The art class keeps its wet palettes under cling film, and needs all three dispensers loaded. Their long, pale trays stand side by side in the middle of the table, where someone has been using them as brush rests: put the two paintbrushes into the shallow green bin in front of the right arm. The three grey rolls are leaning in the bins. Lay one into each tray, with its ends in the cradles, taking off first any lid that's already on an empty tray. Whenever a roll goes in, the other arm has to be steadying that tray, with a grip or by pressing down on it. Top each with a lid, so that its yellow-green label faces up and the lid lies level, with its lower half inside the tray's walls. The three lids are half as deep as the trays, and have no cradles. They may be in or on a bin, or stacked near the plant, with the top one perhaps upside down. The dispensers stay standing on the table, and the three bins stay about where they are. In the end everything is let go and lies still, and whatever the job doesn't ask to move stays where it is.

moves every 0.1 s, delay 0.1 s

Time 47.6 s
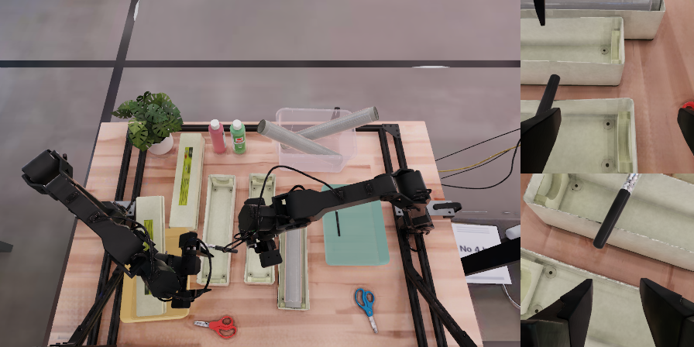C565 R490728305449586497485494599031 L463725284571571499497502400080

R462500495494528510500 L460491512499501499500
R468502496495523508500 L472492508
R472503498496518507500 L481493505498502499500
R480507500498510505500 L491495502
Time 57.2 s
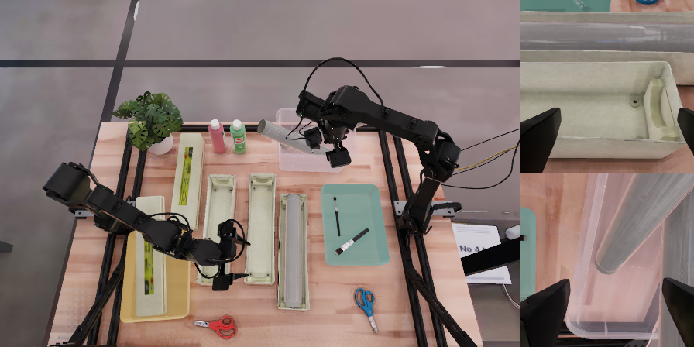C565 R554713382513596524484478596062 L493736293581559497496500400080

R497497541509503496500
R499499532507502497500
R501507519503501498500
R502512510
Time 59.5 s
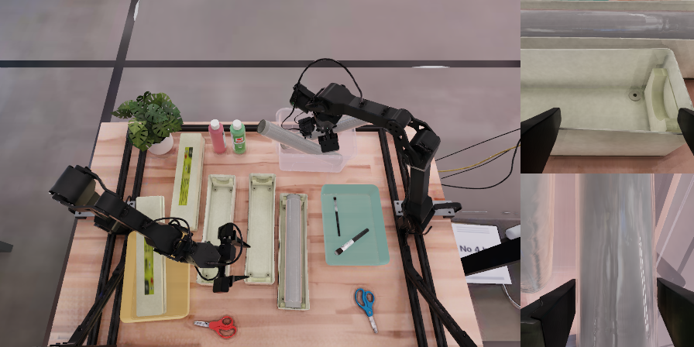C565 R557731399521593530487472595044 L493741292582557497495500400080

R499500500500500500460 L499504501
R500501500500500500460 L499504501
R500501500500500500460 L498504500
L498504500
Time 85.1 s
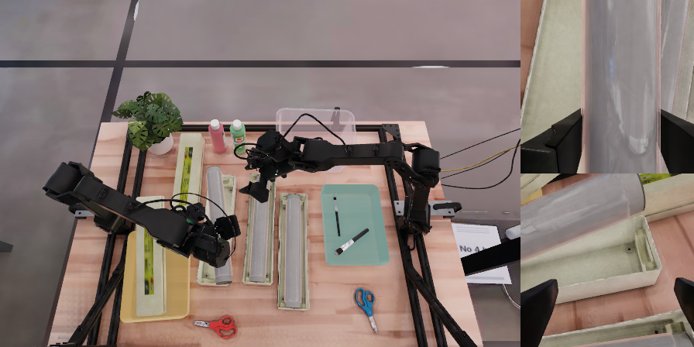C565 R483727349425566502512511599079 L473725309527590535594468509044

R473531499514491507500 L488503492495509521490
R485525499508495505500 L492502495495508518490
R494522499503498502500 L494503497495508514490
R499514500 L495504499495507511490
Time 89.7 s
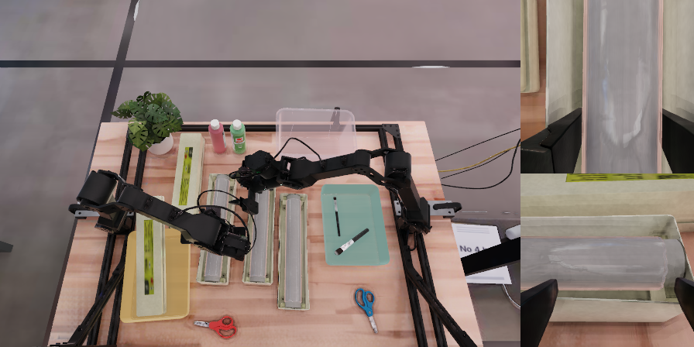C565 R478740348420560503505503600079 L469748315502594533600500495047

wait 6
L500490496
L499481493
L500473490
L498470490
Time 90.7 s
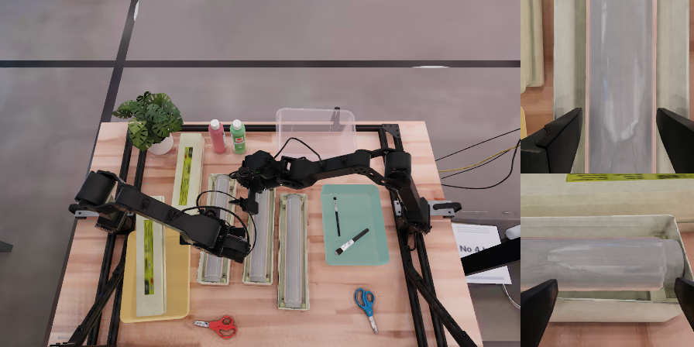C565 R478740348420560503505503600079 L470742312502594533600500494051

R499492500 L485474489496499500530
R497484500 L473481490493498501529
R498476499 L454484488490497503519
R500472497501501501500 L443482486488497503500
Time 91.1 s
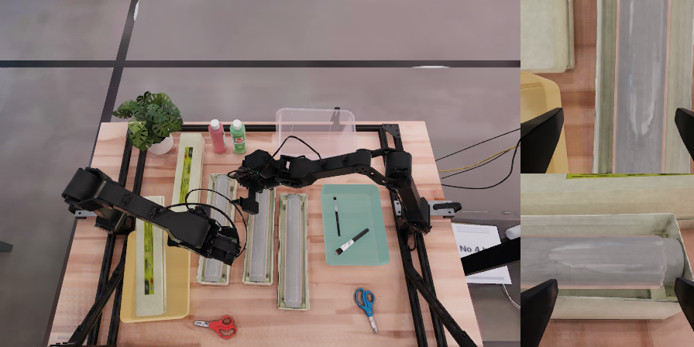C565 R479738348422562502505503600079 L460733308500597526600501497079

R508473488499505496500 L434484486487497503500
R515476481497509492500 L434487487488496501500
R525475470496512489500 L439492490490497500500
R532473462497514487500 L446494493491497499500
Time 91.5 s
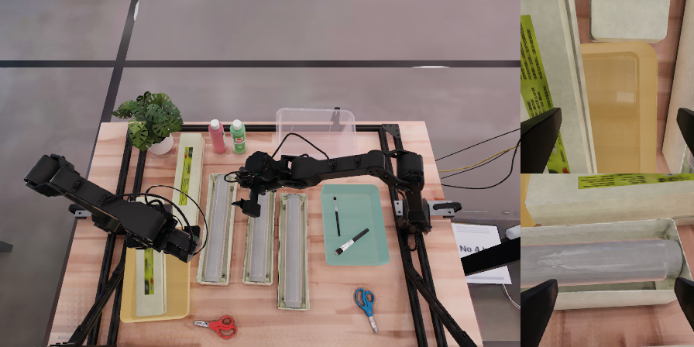C565 R485730341430571508516504599079 L434727303496599510600504502079

R536473458498512489500 L460498495492497497500
R537473459499509492500 L471502496493498496500
R532477464499505495500 L486509497496499497500
R527480469499503497500 L495515499
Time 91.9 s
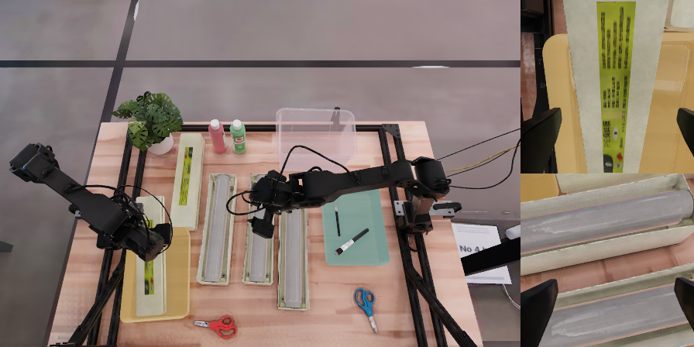C565 R500721324443581516528501596079 L421728302500600502600500505079

R519484478 L500510500
R513487484499501500500 L500502500
R506492492
R501494498
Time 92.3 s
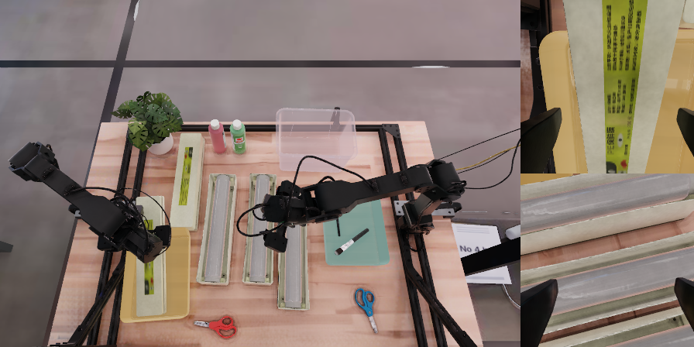C565 R506717317446583516530501595079 L421731302500600501600500505079

R498494501
R498494500
R498495500
R498495499
R499496499
R498495499
R499496500
R498495500
R499496500
R498495500
R498495500
R498495500 L501508498500500499500
R498494500 L501515497500500498500
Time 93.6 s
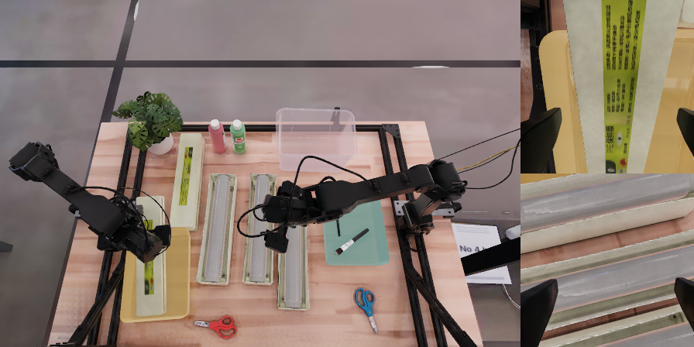C565 R506717317446582516530501595079 L421732301501600501600499505079

R499496499 L501518497
R499496500 L502517499500500498500
L501516499
R499498500 L500515500
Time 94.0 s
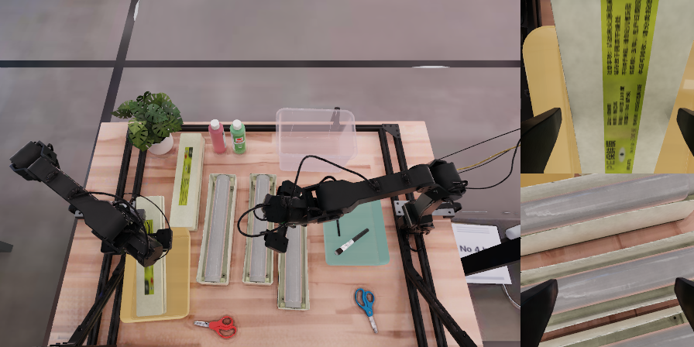C565 R505716317445582516530502595079 L421738301503600501600497504079

L500508500500500500460
L500503500500500500460
L501500500500500500460
R500498500 L500500500500499500460
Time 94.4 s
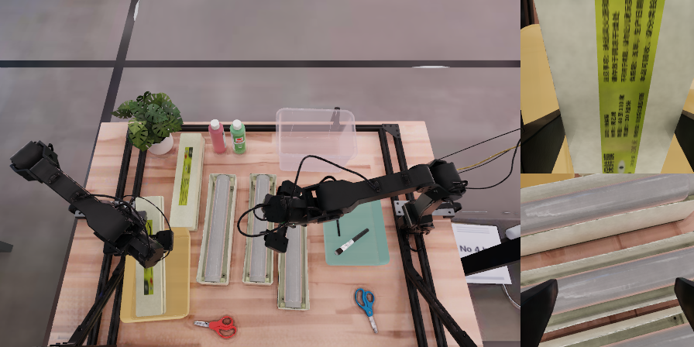C565 R505716317445582516530502595079 L421740301503600501600497505070

L500500500500500500460
hold
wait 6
L500491502
L499483504
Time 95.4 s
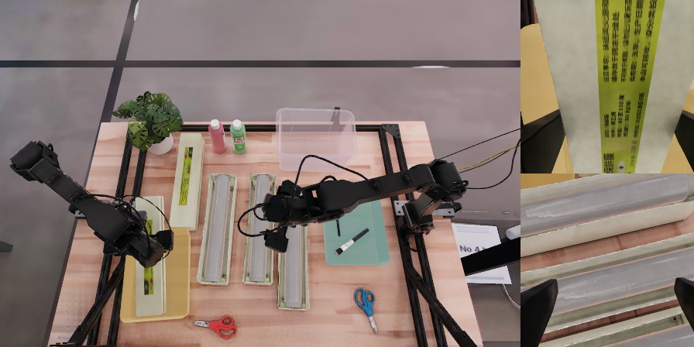C565 R505716317445582516530502595079 L422739301504600501600496505070

L502477506499499499490
L505476508498498499490
L517475512495492497490
L527476516493487495490
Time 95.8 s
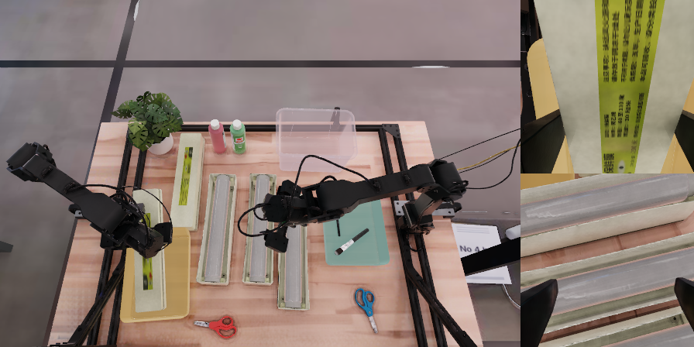C565 R505716317445582516530502595079 L426729305506600497599495513070

L540478518492480494490
L547481519491476494490
L552487517492473496490
L553492515492472498490
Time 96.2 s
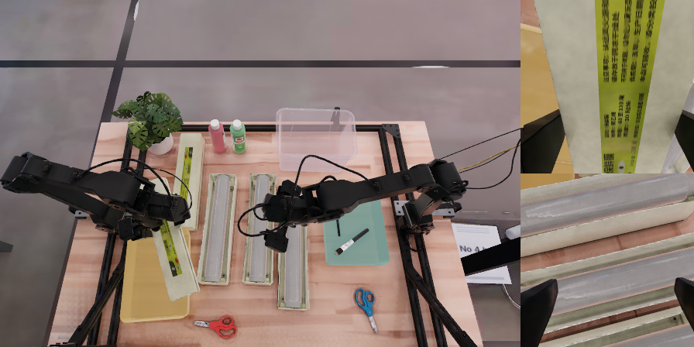C565 R505716317445582516530502595079 L445722312514598490589492546070

L554497512493472499490
L554500511494472499490
L554504510494472499490
L554505510494471499490
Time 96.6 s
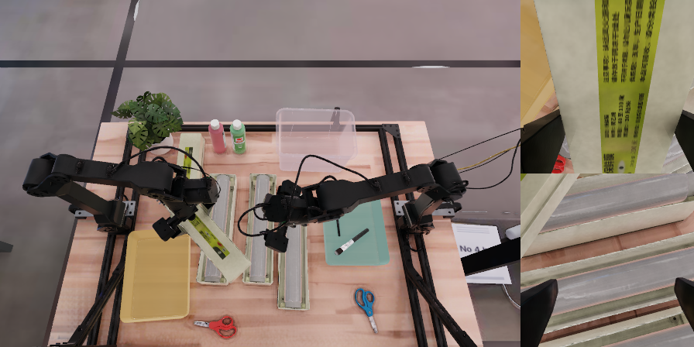C565 R505716317445582516530502595079 L464723317519598489568495574070

L552506510495472499490
L551504510496474499490
L544502508497479498490
L538500507497483498490
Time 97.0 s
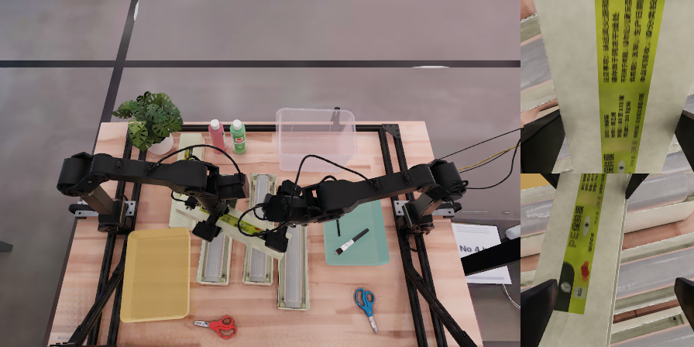C565 R505716317445582516530502595079 L486726321524597492535499594070

L528499503499490499490
L514500500500496499490
L500500500500500500490
R498493501 L500500500500500500490
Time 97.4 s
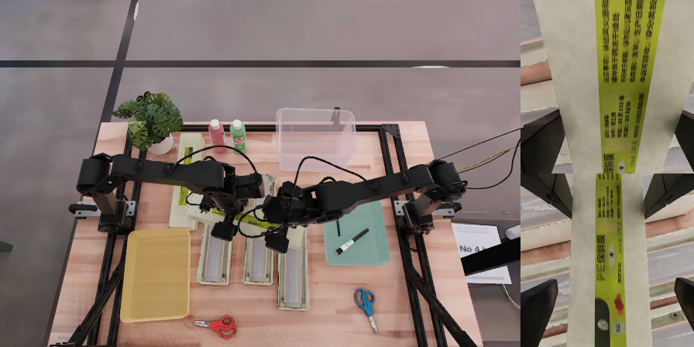C565 R506718317447583515530502595079 L491726322525597493530499596070

R496490500 L497504499
R498494500 L498502500
hold
hold
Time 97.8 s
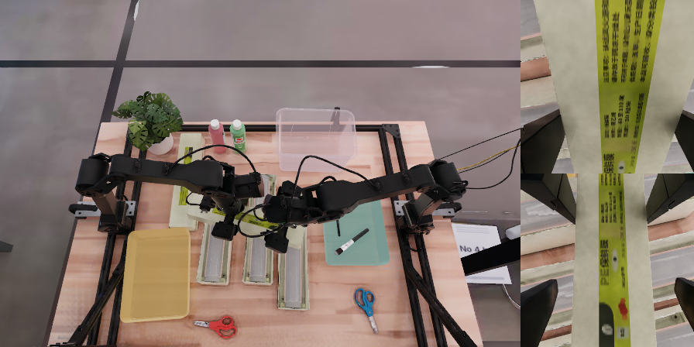C565 R506716317445582515530502595079 L490727322524597493529500596070

hold
R495504502501500504500
R490508502502500507500
R487513504503500510500
R486514504503500511500
R486514503503500509500
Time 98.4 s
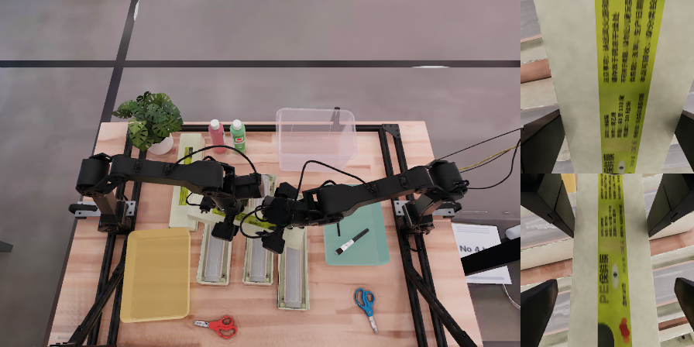C565 R500721318434572518530503595079 L489727321523597493530500596070

R488512503502500506500
R489513503
R489512503
R494507502500500500460
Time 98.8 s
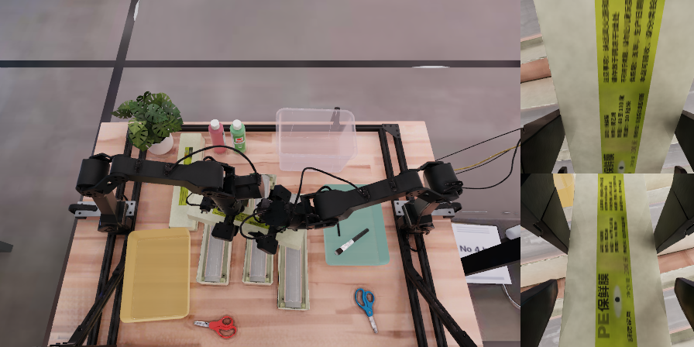C565 R496725319431570519530503595075 L490727322523597493529500596070

R498503500500500500460
R501502500500500499460
R501502500500500499460
R500501500500500500460
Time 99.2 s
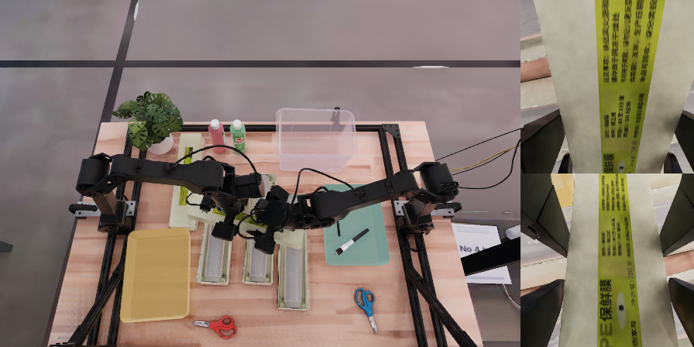C565 R495725319431570519530503595070 L490727322523597493529500596070

hold
hold
hold
hold
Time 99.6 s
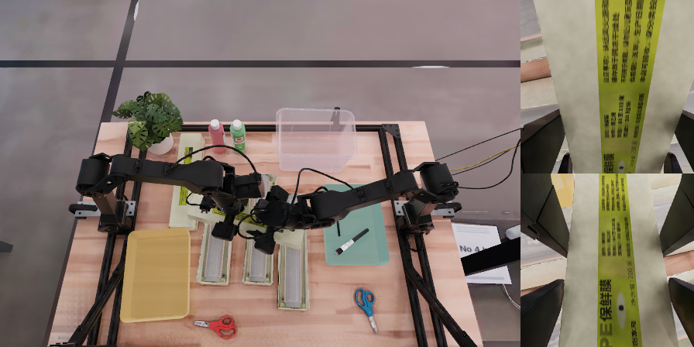C565 R495725319430569519530503595070 L489727322523597493529500596070

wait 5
R501501500500500499514
R500502500500500499508
R500501500500500500506
hold
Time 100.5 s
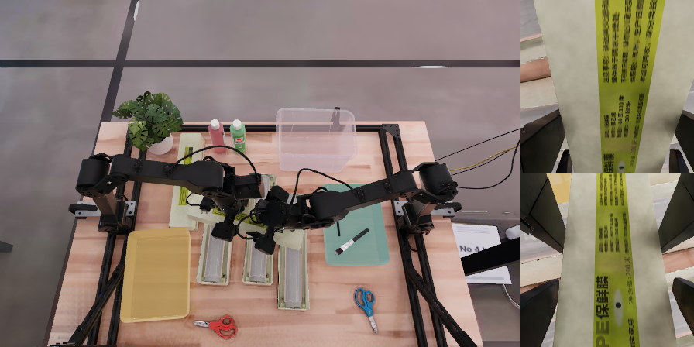C565 R496727319432570519530503595077 L489727321523597493530500596070

hold
hold
R499498500
hold
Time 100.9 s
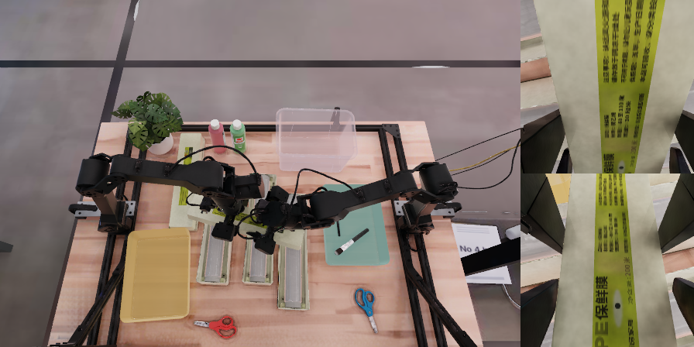C565 R495726319431570519530503595077 L490727321523597493530500596070

hold
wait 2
R500503500
R499504499
R500504499500500500460
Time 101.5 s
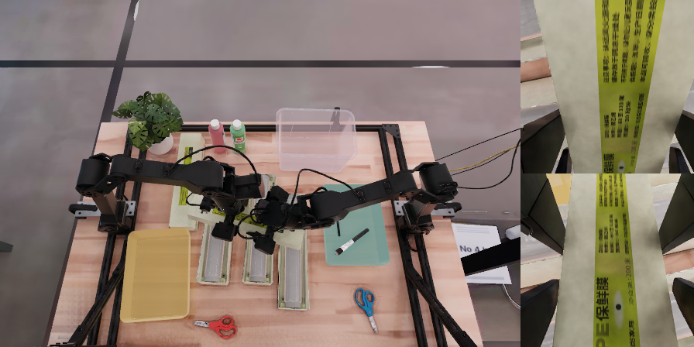C565 R495727319431570519530503595077 L490727321523597493530500596070

R500502499500500500460
R500501500500500500460
R501501500500500500460
R501500500500500500460
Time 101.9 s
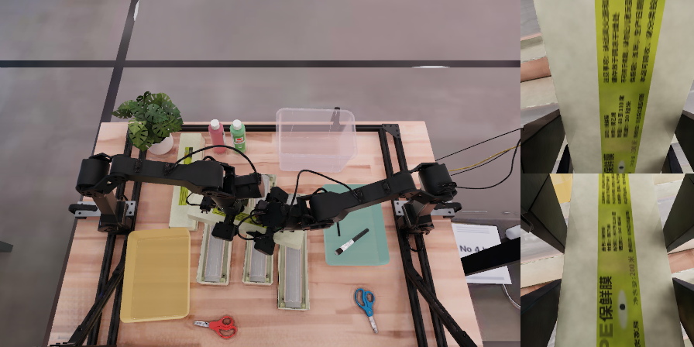C565 R495727319431569519530503595070 L490727322523597493529500596070

hold
hold
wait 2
L500500499500500500514
L500500500500500500511
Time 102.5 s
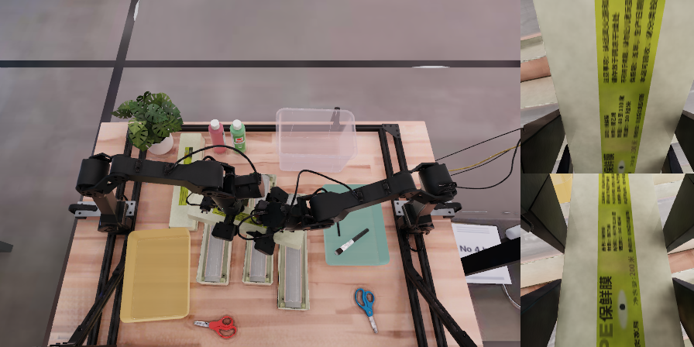C565 R495727319431569519530503595070 L490727322523597493529500596070

L500501500500500500510
hold
hold
hold
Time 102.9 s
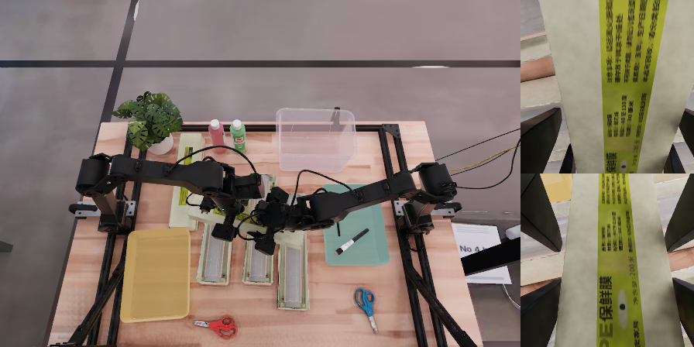C565 R495728319431570519530503595070 L489727321524597493530500596079

hold
L494492501
L488484502
L486481504501503501500
L486483505502506501500
R506499500500499499490 L482488510505514502500
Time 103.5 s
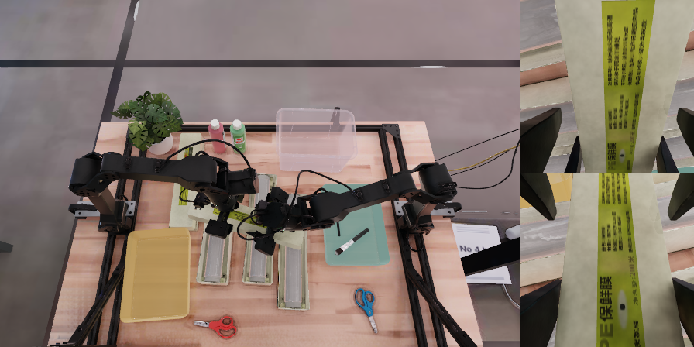C565 R496728319431570519529503596070 L484720323522597493535499594079

R512497499500498498490 L477493516507520503500
R511495499501492495490 L472498522508525505500
R508494498502485493490 L469499525509528506500
R508491497502478491490 L467502528509529507500
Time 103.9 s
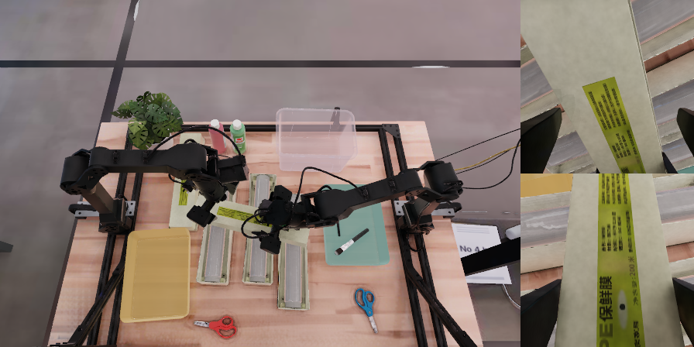C565 R499726319434574513520501598070 L474718330515599494562495578079

R511490497501473490490 L467504529509528506500
R514489497500471491490 L466508531509528506500
R515489497500470493490 L467510531509528506500
R517490497500470495490 L467513532510527507500
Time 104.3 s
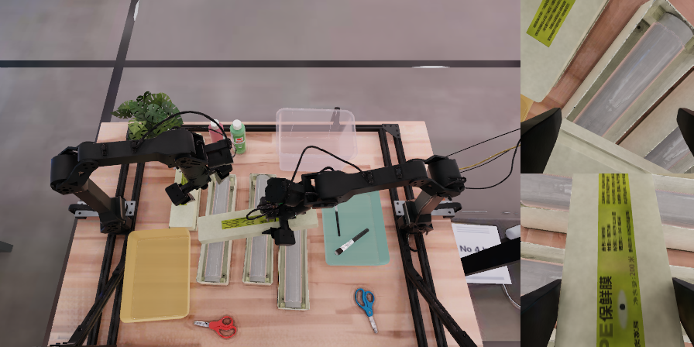C565 R505721318444582486476501597070 L459721343506600502590494543079

R518492498499469497490 L466515532511527507500
R519494499498469498490 L468518531511526506500
R519496499498470499490 L469519530510524506500
R519499499499471500490 L474518525509519505500
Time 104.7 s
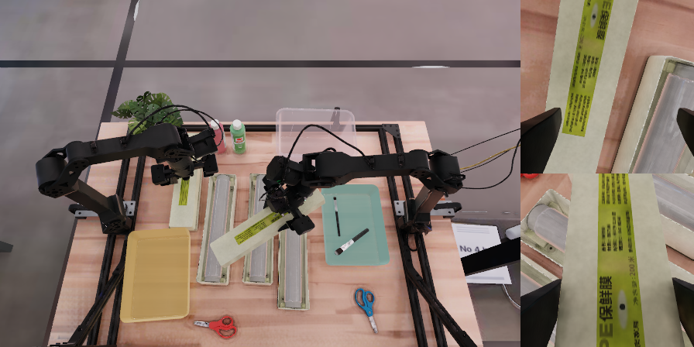C565 R512719318455582465443504582070 L447728353501599512599497512079

R518501498499470501490 L480515520508515504500
R517503499498470502490 L490516512505508503500
R517506498497471503490 L496516508503503501500
R517508498497471503490 L499510503
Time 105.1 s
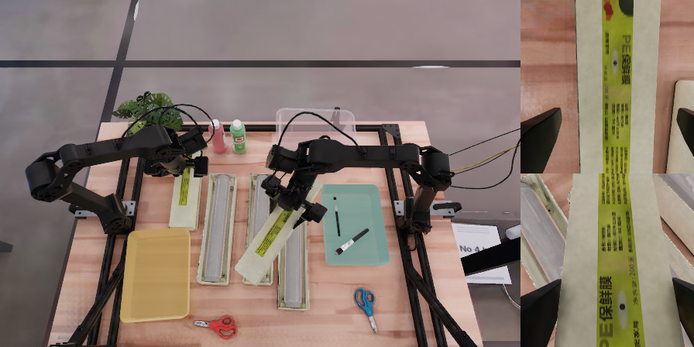C565 R519720318472580447415504552070 L442734358500598519600500498079

R517509497497471503490 L500504501
R515509496497474502490
R512508496496477502490
R509509495497483502490
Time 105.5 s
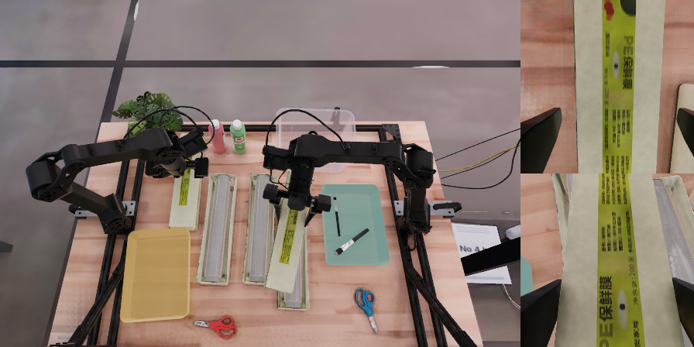C565 R525724316491576436402503518070 L442735359500598519600500498079

R507509494497488501490
R503512492499494501490
R500514491
R500509493
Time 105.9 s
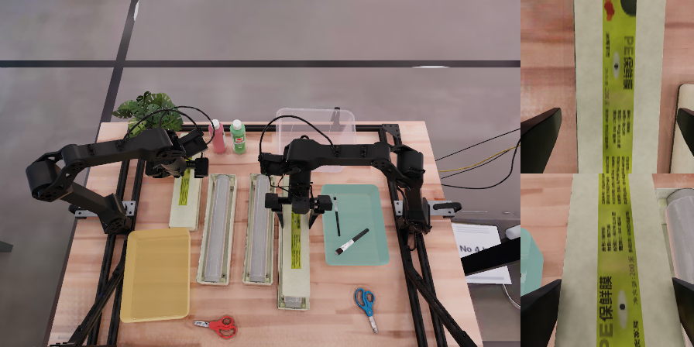C565 R526729313496575434400501506070 L442735359500598519600500498079

R500502498
hold
hold
hold
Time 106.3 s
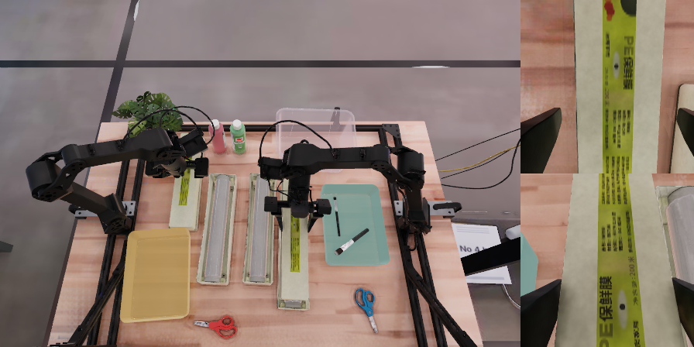C565 R526729313496575434400501507070 L442735359500598519600500498079

hold
R500503498
R500507497
R500511494
R499513493499500500490
R499512494
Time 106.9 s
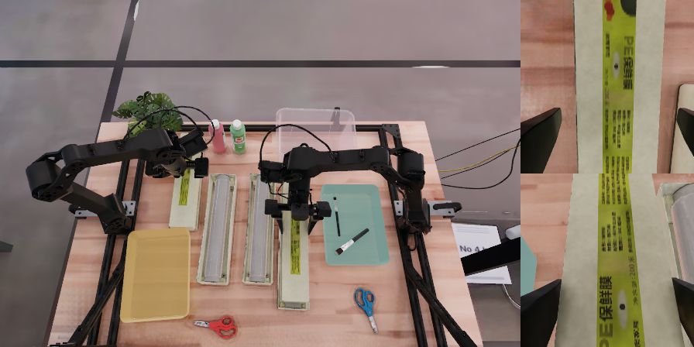C565 R526733311497575433400501506070 L442735359500598519600500498079

R499509495
R499505492
R499503488
R499502491499500500490
